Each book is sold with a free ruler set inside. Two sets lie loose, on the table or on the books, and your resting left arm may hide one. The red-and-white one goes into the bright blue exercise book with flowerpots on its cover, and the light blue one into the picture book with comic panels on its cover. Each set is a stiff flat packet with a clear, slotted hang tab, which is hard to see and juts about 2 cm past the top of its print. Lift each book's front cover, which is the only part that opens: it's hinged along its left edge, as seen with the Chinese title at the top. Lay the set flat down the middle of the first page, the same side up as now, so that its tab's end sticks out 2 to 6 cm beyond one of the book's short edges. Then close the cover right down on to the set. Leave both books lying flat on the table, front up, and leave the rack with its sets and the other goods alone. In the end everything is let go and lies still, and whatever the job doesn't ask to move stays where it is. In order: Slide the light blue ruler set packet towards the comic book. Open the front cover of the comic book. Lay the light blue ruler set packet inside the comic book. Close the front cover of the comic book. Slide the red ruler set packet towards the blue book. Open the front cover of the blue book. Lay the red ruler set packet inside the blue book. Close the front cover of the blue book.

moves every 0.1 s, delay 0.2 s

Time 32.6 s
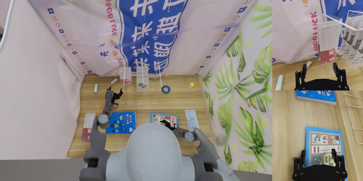C567 R540796303438571534508463592070e617724212 L462755363519527594598502480071e436746222

R500506496
R500508499
R500505504
R500500508
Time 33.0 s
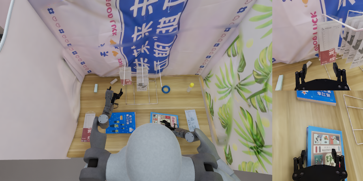C567 R540796302438571534508462592070e618723212 L462755363519527594598502480071e436746222

R500485508
R500473507
R501466511
R501466514
